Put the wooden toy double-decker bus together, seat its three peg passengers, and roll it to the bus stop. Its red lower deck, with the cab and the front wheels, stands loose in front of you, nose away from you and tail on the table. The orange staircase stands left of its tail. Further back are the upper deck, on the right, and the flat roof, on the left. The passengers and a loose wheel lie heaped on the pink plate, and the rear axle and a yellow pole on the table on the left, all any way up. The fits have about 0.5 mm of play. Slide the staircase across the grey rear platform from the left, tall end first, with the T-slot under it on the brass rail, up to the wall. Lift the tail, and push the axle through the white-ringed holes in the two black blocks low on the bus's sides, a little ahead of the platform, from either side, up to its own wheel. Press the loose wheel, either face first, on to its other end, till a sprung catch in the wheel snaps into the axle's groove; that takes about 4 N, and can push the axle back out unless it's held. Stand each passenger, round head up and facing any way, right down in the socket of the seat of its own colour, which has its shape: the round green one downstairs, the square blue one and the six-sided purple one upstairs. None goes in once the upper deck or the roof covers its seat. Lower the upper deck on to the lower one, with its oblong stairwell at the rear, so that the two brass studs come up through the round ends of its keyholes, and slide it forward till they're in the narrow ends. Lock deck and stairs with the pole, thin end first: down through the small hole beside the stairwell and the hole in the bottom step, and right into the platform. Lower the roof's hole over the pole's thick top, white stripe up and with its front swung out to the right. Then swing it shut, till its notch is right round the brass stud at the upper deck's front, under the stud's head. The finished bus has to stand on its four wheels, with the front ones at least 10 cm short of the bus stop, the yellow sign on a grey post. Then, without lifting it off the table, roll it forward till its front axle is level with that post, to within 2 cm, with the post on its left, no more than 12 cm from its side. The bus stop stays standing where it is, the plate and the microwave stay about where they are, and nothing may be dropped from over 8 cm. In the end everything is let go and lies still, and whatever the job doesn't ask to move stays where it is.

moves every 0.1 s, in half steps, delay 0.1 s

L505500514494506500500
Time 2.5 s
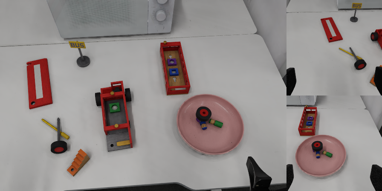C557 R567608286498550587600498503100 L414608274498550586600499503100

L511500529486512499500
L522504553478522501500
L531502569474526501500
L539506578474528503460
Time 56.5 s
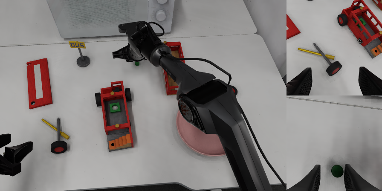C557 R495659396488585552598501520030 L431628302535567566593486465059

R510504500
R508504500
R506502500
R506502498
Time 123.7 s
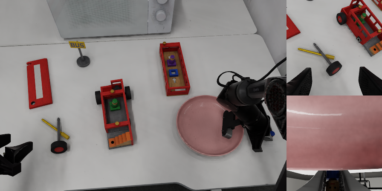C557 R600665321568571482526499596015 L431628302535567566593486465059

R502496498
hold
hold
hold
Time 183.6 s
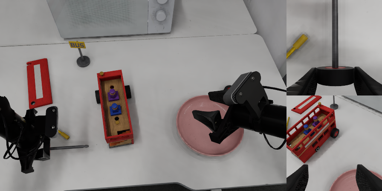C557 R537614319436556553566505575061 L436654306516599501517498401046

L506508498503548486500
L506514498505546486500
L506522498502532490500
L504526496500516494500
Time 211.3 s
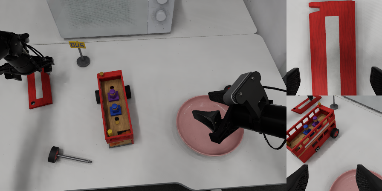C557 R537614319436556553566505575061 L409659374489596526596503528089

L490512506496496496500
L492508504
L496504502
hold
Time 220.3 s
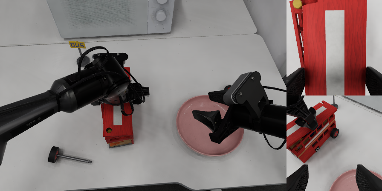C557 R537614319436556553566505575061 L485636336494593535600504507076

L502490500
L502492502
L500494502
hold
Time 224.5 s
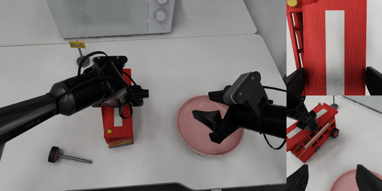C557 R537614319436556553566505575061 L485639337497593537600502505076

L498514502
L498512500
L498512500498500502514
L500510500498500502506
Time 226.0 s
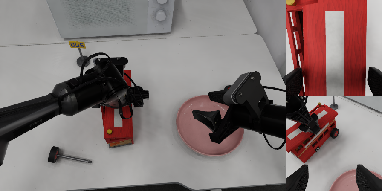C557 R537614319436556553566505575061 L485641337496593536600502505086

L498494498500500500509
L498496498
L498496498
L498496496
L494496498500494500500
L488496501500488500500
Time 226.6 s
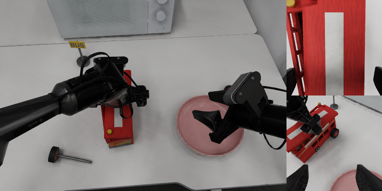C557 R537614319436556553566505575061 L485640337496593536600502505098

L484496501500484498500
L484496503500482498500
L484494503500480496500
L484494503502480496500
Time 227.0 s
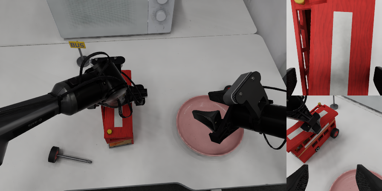C557 R537614319436556553566505575061 L483640337494593536599502512098

L490502506502486496500
L496508506502492498500
L496516504
L494522502
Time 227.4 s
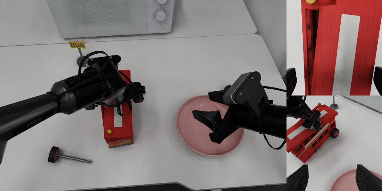C557 R537614319436556553566505575061 L482640338492593536598501519098

L493518516502498500500
L491514528504500502500
L488510538506500502500
L490504544508500502500
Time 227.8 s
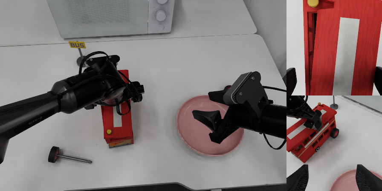C557 R537614319436556553566505575061 L481642340491593536598501520098

L492500548508500500500
L494498550510500500500
L496498546510502500500
L498498540508502500500
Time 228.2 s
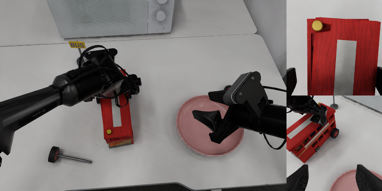C557 R537614319436556553566505575061 L479641347490591540598502521098

L500498534506502500500
L503500524
L501502520504502500500
L499502520
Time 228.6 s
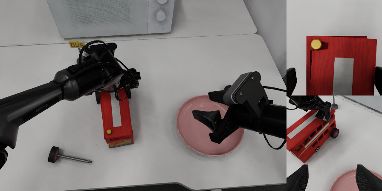C557 R537614319436556553566505575061 L478641351490590542598502521098

L499502522504502500500
L499500524
L499500520506502500500
L501502514
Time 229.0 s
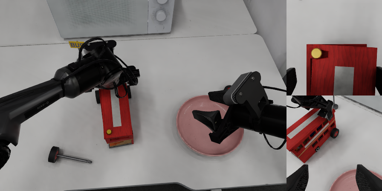C557 R537614319436556553566505575061 L478640353489589543598502521098

L504502510
L504504508
L506506506
L506506506502500498495
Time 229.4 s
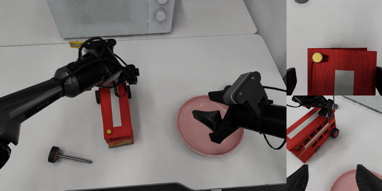C557 R537614319436556553566505575061 L477640354489589544598502520098

L504504504500500498495
L502502502500500498494
L502500502500500498494
L502500502500500498494
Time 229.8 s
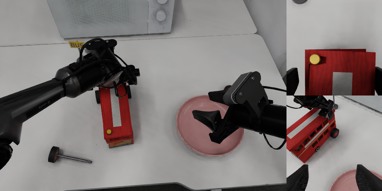C557 R537614319436556553566505575061 L478641355489589545598502519092

L500500500500500500494
L500500500500500500494
L500500500500500500494
L500500498500500500494
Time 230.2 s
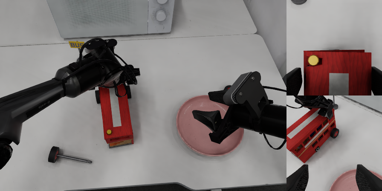C557 R537614319436556553566505575061 L478641355490589545598501519083

L498500498498500500494
L498500498498498500494
L498500498498500500494
L500500498498500500495
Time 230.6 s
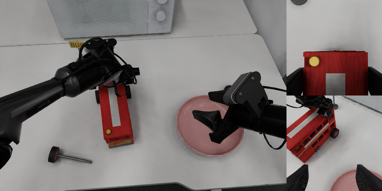C557 R537614319436556553566505575061 L478641355490588546598501519076

hold
hold
L500500498500500500507
hold
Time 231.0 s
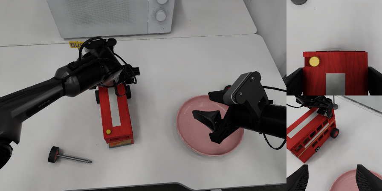C557 R537614319436556553566505575061 L478641355490589545598501520076

hold
hold
R496488496492498500500 L498502498500500500514
R492476492486496501500 L500500498500500500514
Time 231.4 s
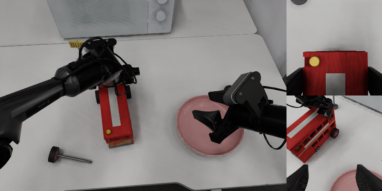C557 R537614319436556553566505575061 L478641355490589545598501520078

R485492485472496499529 L502478494500500500508
R477514481460496496529 L503454488
R477536479452498492516 L502430490
R481544479450500488500 L504410492
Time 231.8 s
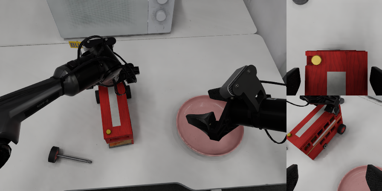C557 R534613317436563543565515575088 L478638355490589545598501520089

R485548481453504482500 L481422485496498492500
R487548483453506480500 L455442476489496487500
R488544489459510476500 L437478465481492483500
R492540496465512474500 L426508461475488481500
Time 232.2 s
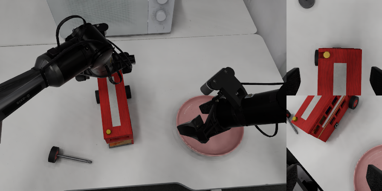C557 R530622312443580521567531567089 L473626351494591540597496523089

R496530502475510479500 L440520463477490485500
R496528508479514475500 L450524460477490481500
R492530508481514471500 L450524458479488479500
R494524510485514475500 L462516464485490481500
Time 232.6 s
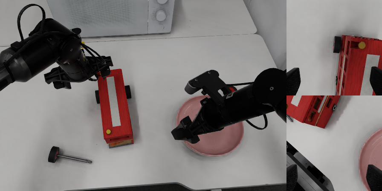C557 R529626311454588512574531560089 L462629345498596527595493531089

R491526516489518471500 L462516460483488477471
R485526521491520468500 L458518454481484473471
R487520519495518474500 L472512465487488479483
R481516527503522472500 L472512463487484477500
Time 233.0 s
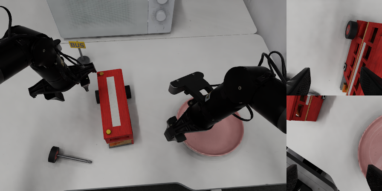C557 R527631311469595507583523551089 L455633337508599515591486540061

R469516533509524470500 L470512455487482473500
R448512542519530469500 L468514445485478467500
R436508545527534473500 L467514442486474465500
R424498543533532483500 L474512451489474467500
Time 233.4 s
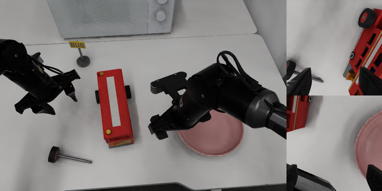C557 R521634314488598514591506541089 L449635328521598507583479552060

R416492538536528492500 L480508455491474470500
R429490531532520497500 L485506467495478478500
R425490523530516503500 L489506473497480480500
R419488516532514507500 L489506475499478480500
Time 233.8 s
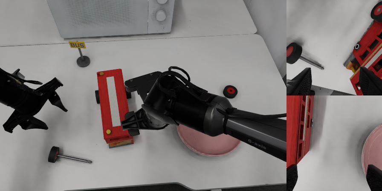C557 R509634318497595531596494528089 L445636321535594505570471565060

R413486514532512509500 L489506473499478480500
R410488506531512515500 L489506473499478480500
R408490500529508517500 L489508475499476480500
R410492496527506519500 L491508478499476480500
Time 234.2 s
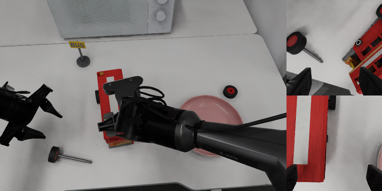C557 R496633319496589546598494520089 L443638315544589507558466574060

R434522499519504515500 L489512475499470478500
R460550504514502511500 L487514473499466476500
R480544505508500504500 L485524473499462478500
R492528506 L485530475499460478500
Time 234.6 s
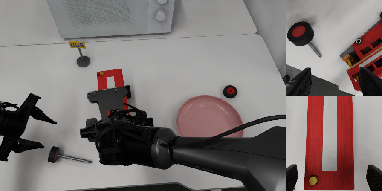C557 R486636318491583555599500517089 L441640310553584513540461583060

R494510504 L487546483497468488500
R496504504 L490556492496478496500
R498504502 L492558496494486502500
R498504502 L494552496494490502500
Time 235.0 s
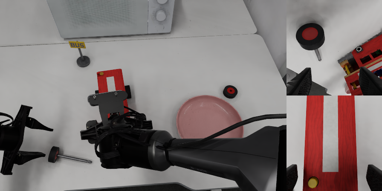C557 R486638318490583555599500517089 L439647308556580522522461589060

R498504502 L496544494494494504500
L498538494494498504500
L498534494496500504500
L500532492496500504500
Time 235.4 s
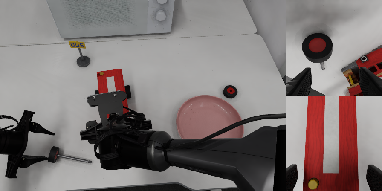C557 R486639318490582556598499518089 L439652307554581521520463591060

L500528492
L500528492496500504500
L500526492496500504500
L500524492494500504500
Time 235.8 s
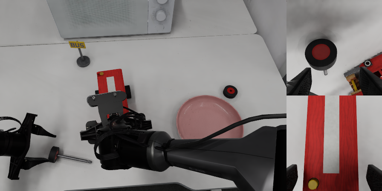C557 R486639318490582556598499518089 L438656307553582521520464591060

L500518492
L500514492
L500510494
L500510494
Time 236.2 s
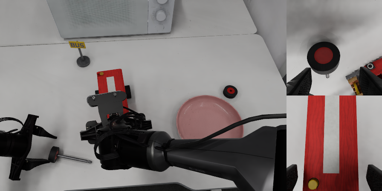C557 R486639318490582556598499518089 L438657307552583520520466592060

L500510494
L500510494
L500508494
L500504496
hold
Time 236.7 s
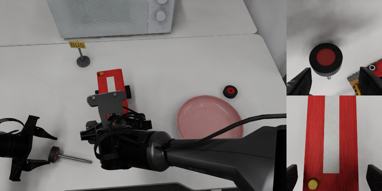C557 R486639318490582556598499518089 L438658306552583519520467592060

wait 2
R498514500 L500514498
R498526498 L498528498
R498524500 L498524498
R498524500 L498522500
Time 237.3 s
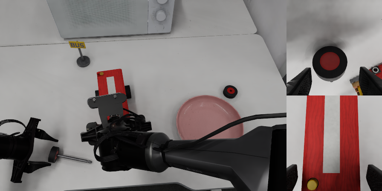C557 R486641318491582556598499518089 L438661306552584518521467592060

R496522500 L498520502
R498522500498500500500 L498520502
R498516500 L498514504
R500512502 L498506504
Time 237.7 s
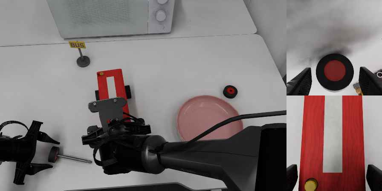C557 R485645318491583555598499518089 L438664305552584518521467592060

R500514502 L498502502
R502516504 L498502502
R502518504
R502512504
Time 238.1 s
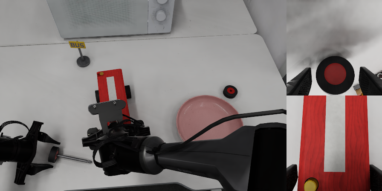C557 R485648318490583555598499519089 L438665306552584518521467592060

R502508504
R502504504
R504502504
R504502504
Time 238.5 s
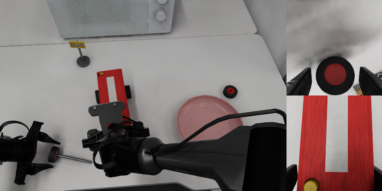C557 R484649318490583555598500519089 L438665306552584518521467592060

R504502504 L500500500500500498476
R502500504 L500500500500500498476
R502500504 L500500500500500498488
R502500504 L502500498500500498491
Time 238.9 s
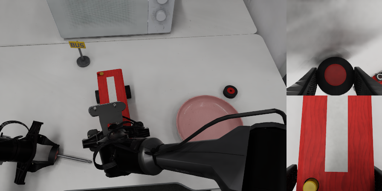C557 R484649318490583555598500519089 L438665306552583519521467592045

R502500504 L502500498500500498491
L502500498500500498491
R500498500500502500481
R500498500500500500481
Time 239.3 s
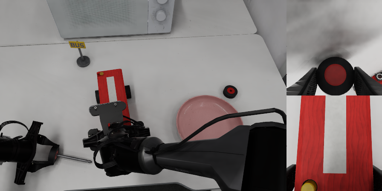C557 R485649318490583555598499519085 L438665306552583519520466592045

R500498500500500500490
R498498500500500502495
R498498500500500502495
R498500500500500502495
R500500500500500500505
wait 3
R500482504492500500500 L502476500
R500466510484500497500 L502450500
